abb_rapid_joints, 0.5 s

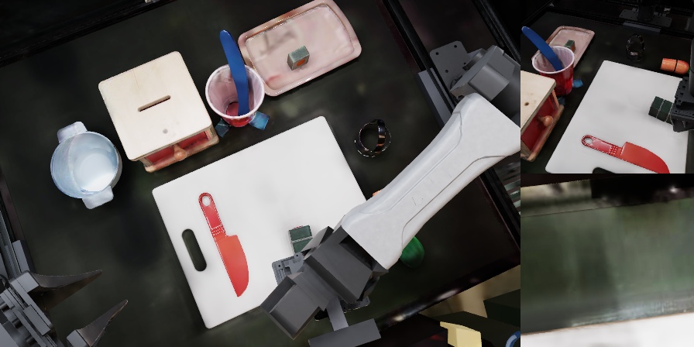R joints 23 130 106 -57 -14 -60, -175 -51 37, -27 5 -96, 12 99 2, 71. L joints -42 65 64 -50 -50 -43, -90 202 246, 30 -82 -49, -94 -35 1, 45. Camera -117 14 735, 17 -8 -98, -40 -92 0
T_ROB_R: MoveAbsJ [23.3,130.1,105.9,-56.8,-13.5,-60.1], vmax, fine, tool0;
T_ROB_R: g_MoveTo 71.2;
T_ROB_L: MoveAbsJ [-42.4,64.8,64.5,-49.9,-50.0,-43.0], vmax, fine, tool0;
T_ROB_L: g_MoveTo 44.6;

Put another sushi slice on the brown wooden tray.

T_ROB_R: MoveAbsJ [23.5,130.3,104.7,-56.2,-12.8,-59.1], vmax, fine, tool0;
T_ROB_R: g_MoveTo 70.2;
T_ROB_L: g_MoveTo 44.4;
